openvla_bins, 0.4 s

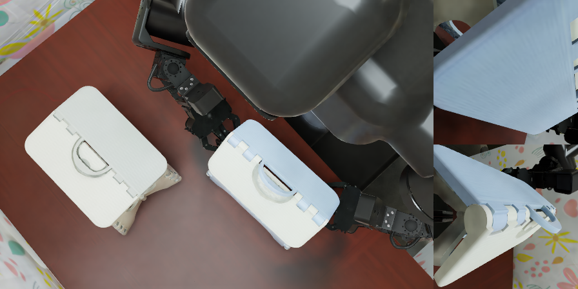R 42 19 1039, 61 73 30, -74 67 -12, 0. L 176 104 1070, -85 -23 48, 32 -94 11, 33. Camera 1173, 0 -18 -98

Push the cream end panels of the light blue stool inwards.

108 102 127 128 128 128 0 129 128 128 127 126 123 120
